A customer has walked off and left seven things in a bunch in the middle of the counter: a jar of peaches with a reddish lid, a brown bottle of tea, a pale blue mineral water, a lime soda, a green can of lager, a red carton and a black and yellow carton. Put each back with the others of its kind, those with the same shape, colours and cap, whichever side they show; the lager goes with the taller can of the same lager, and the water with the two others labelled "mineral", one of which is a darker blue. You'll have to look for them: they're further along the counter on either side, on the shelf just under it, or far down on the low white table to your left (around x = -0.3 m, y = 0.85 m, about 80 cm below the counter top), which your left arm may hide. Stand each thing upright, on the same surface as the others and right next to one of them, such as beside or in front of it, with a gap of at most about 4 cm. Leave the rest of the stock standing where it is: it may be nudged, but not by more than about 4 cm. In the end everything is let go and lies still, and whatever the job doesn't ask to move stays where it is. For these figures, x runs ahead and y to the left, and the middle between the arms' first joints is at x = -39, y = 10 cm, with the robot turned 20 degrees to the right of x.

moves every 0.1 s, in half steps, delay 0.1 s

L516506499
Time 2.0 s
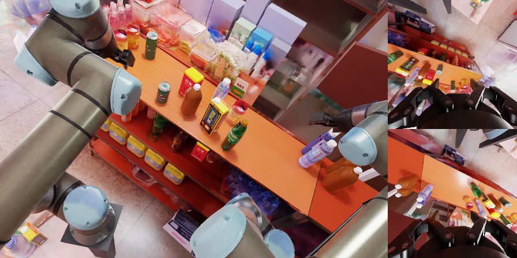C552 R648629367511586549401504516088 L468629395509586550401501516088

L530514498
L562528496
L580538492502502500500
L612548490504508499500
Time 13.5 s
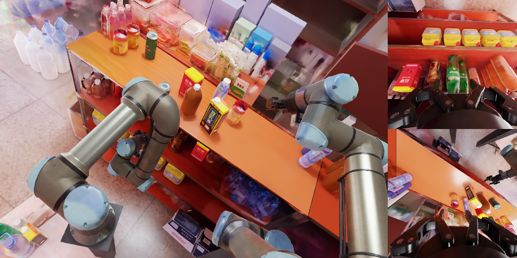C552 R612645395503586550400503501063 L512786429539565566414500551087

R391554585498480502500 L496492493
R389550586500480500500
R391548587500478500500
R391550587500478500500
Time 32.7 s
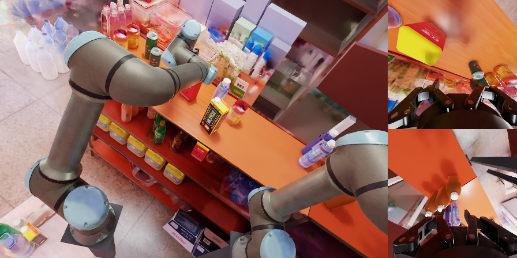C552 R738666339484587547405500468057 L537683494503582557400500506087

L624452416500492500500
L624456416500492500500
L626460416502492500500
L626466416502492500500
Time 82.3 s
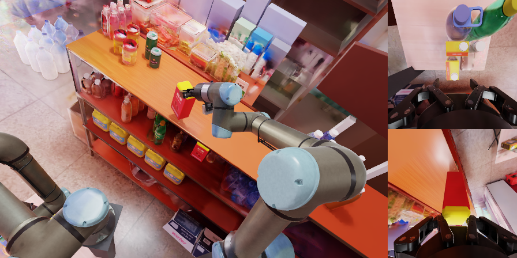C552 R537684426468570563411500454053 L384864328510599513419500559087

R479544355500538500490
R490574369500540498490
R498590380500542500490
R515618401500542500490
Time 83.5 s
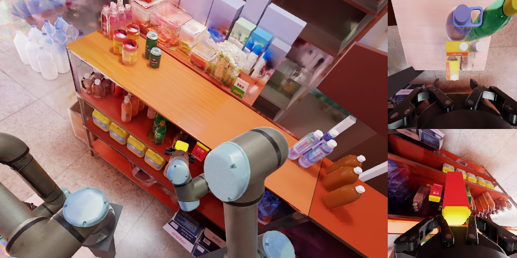C552 R549745389518570569403500525053 L384864328510599513419500559087

R582640531500532498490
R588634540500530498490
R586630544498528500490
R578610545498524500490
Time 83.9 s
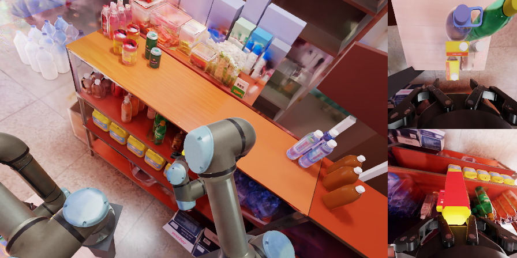C552 R563769396530570564410500543053 L384864328510599513419500559087

R570596545498520498490
R557570540500514498490
R550558535500510498490
R538540527
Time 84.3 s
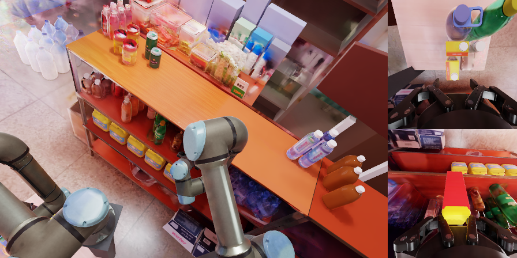C552 R573783404536570561414499552053 L384864328510599513419500559087

R531532524
R519518513
R511510502
R505506495
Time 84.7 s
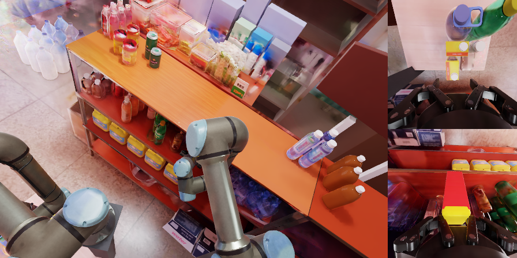C552 R576786408537570561415499552053 L384864328510599513419500559087

R505506495
R505506495
R505506495
R505504495
R504502497
hold
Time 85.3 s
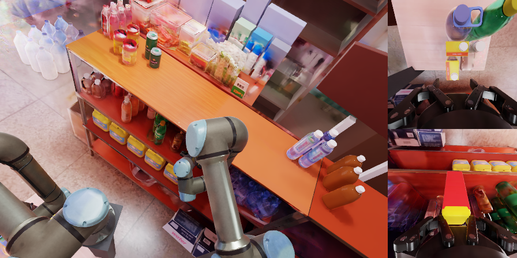C552 R577787407537570560415500552053 L384864328510599513419500559087

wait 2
R508504511
R515508522
R519514533
R519516535
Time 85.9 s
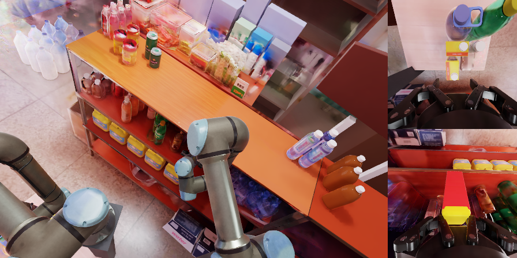C552 R579788410538570560415500553053 L384864328510599513419500559087

R518516531
R515516525
R507516517
R505516513
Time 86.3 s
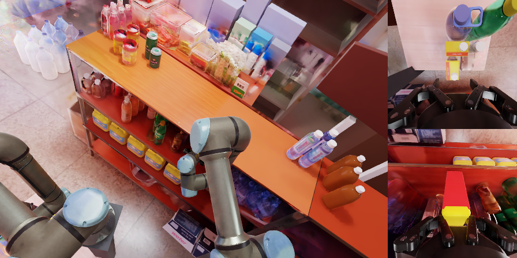C552 R582791415538570560415500553053 L384864328510599513419500559087

R502514508
R501512506
R498508502500500500535
R500504502500500500535
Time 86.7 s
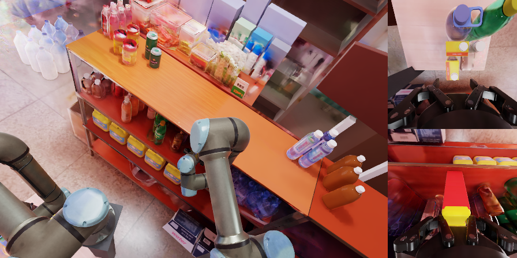C552 R583793416538570560415500553053 L384864328510599513419500559087

R500502500500500500535
R498502498500500500527
R498502498500500500515
hold
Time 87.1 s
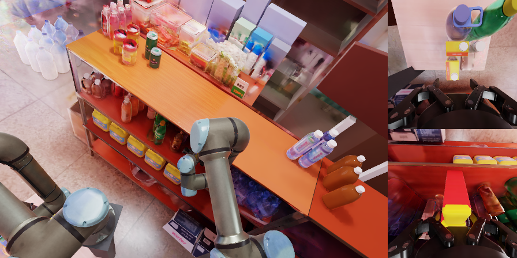C552 R583793416538570561415500553088 L384864328510599513419500559087

hold
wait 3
R494496489
R488490480
R476478462
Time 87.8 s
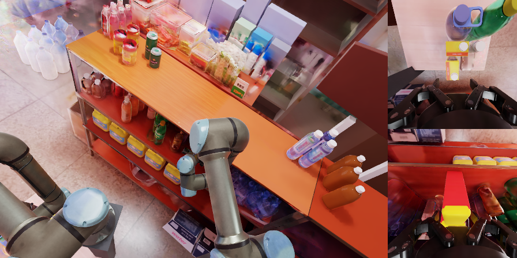C552 R582794414538570560415501553088 L384864328510599513419500559087

R469468455
R456460433
R450454422
R447450417
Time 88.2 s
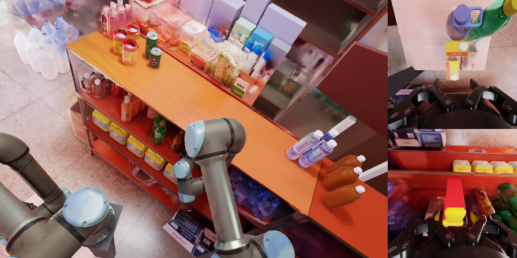C552 R574788403538570560415501553088 L384864328510599513419500559087

R452454424
R464464442
R471472457
R485484478
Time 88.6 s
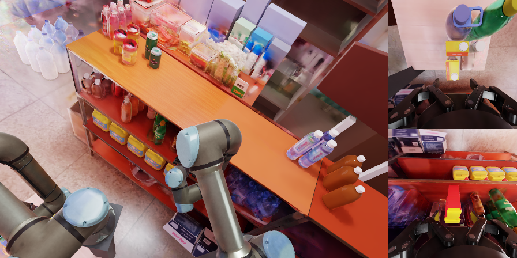C552 R567781391538570560415501553088 L384864328510599513419500559087

R492490491
R500496502
R500496502
R500496502
R500496502
R500496502
hold
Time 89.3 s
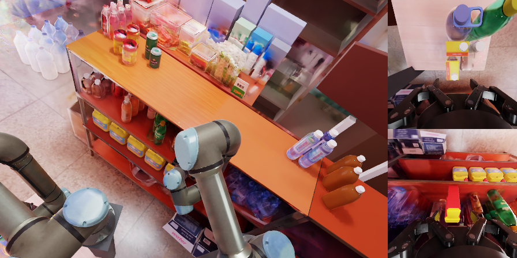C552 R566780390538570560415500553088 L384864328510599513419500559087

hold
hold
hold
hold
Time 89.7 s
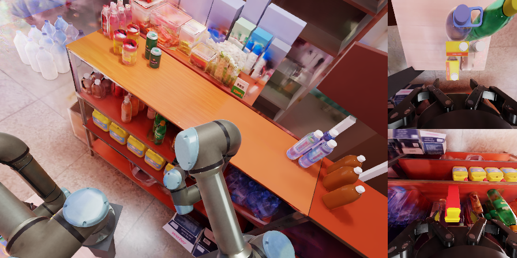C552 R566780390538570560415500553088 L384864328510599513419500559087

hold
hold
hold
hold
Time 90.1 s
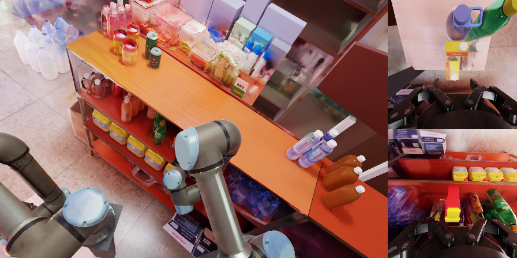C552 R566780390538570560415500553088 L384864328510599513419500559087

hold
hold
hold
hold
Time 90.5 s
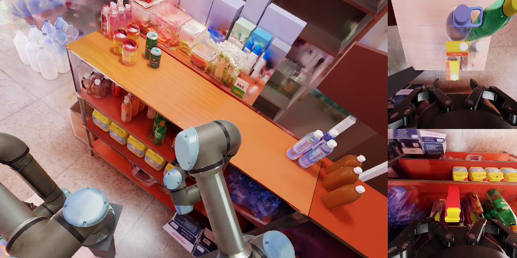C552 R566780390538570560415500553088 L384864328510599513419500559087

done
